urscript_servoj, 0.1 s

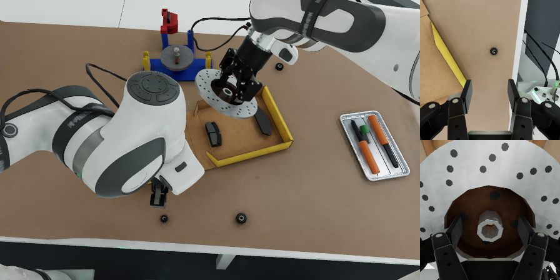R joints 9 12 17 -104 30 110 81, 486 -37 197, -29 43 -86, -90 -43 9, 73. L joints -20 -32 -34 -144 -18 111 51, 221 100 181, -6 6 -100, -100 1 6, 50. Camera -9 7 837, 49 -1 -87, 4 -100 4
servoj([0.1571, 0.2146, 0.3001, -1.8139, 0.5150, 1.9178, 1.4148]) # right
rq_move(43) # right
servoj([-0.3457, -0.5638, -0.6021, -2.5062, -0.3146, 1.9377, 0.8947]) # left
rq_move(109) # left

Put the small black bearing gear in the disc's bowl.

servoj([0.2062, 0.1538, 0.2910, -1.8831, 0.3376, 2.0307, 1.5437]) # right
rq_move(1) # right
servoj([-0.3497, -0.6232, -0.6877, -2.6456, -0.3677, 2.0630, 0.7520]) # left
rq_move(108) # left
